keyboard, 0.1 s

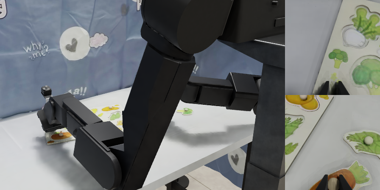R 19 467 1072, -51 71 49, 69 0 72, 12. L -303 492 954, -41 72 55, 80 0 60, 10. Camera 510, 0 37 93, 100 0 0

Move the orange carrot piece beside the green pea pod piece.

R> f4 x12
